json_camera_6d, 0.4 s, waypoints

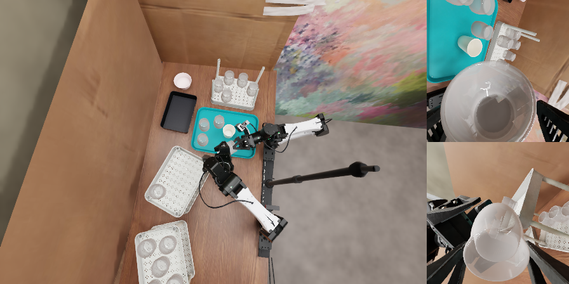R 94 24 1017, -91 34 -22, -24 -2 97, 59. L 56 41 998, 13 -62 77, -21 -78 -59, 90. Camera 1310, 0 -27 -96
{"right": {"position": [0.094, 0.024, 1.017], "rotation": [-0.327, -0.940, -0.098, -0.243, -0.016, 0.970], "gripper": 0.059}, "left": {"position": [0.056, 0.041, 0.998], "rotation": [-0.969, 0.090, 0.230, -0.213, -0.776, -0.593], "gripper": 0.090}}

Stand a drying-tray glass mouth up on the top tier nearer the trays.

{"right": {"position": [0.094, 0.024, 1.017], "rotation": [-0.326, -0.940, -0.097, -0.242, -0.017, 0.970], "gripper": 0.041}, "left": {"position": [0.055, 0.043, 1.007], "rotation": [-0.964, 0.112, 0.240, -0.235, -0.783, -0.577], "gripper": 0.077}}
